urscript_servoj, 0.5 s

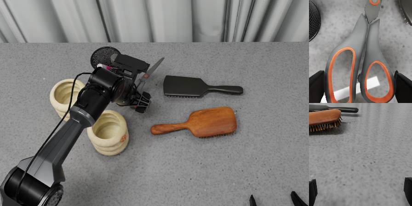R joints 8 -1 0 -6 25 4, 171 -296 41, 94 10 -33, 10 -99 0, 100. L joints -30 116 -113 3 68 -9, 441 71 75, 34 -12 -93, -38 -92 -2, 75. Camera -1 -4 861, 48 1 -88, 0 -100 -1
servoj([0.1388, -0.0165, 0.0066, -0.0984, 0.4279, 0.0763]) # right
rq_move(0) # right
servoj([-0.5184, 2.0290, -1.9673, 0.0599, 1.1856, -0.1577]) # left
rq_move(62) # left

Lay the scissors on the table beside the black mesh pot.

servoj([-0.4973, 2.0264, -1.9744, 0.1041, 1.1540, -0.1832]) # left
rq_move(167) # left
